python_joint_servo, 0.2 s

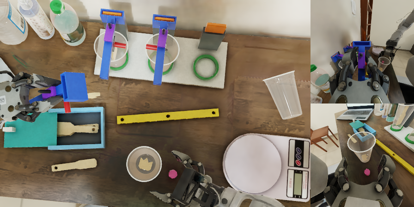R joints -80 -32 27 -113 -61 -10 -8, 221 -18 85, 30 90 -30, 93 -35 -10, 96. L joints 91 -35 -75 -94 69 -53 48, 345 205 270, 31 -93 17, -95 -32 1, 19. Camera 227 -1 1007, 16 2 -99, 14 -99 0
right.servo_j([-1.389, -0.553, 0.463, -1.972, -1.067, -0.173, -0.148])
right.gripper.move(0.096)
left.servo_j([1.595, -0.608, -1.308, -1.640, 1.210, -0.932, 0.837])
left.gripper.move(0.019)

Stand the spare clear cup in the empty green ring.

right.servo_j([-1.389, -0.489, 0.489, -2.018, -1.003, -0.167, -0.095])
right.gripper.move(0.094)
left.gripper.move(0.000)
